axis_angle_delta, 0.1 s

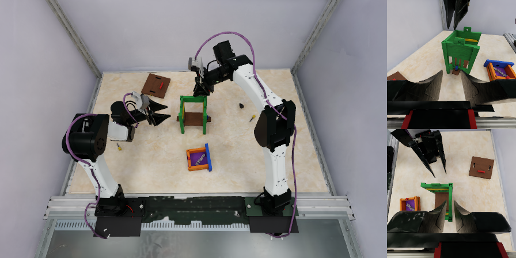R 437 -6 204, 3 85 -52, 100 -4 -2, 19. L 392 125 130, 35 -94 4, -94 -35 -2, 48. Camera -108 -19 862, 48 3 -88, 0 -100 -3

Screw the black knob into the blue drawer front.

right position: 0.0 0.3 0.4; rotation: 0.83 -0.40 0.39 1.3; gripper: 1.9
left position: 0.0 0.0 0.0; rotation: -0.02 -1.00 0.02 0.1; gripper: 4.8
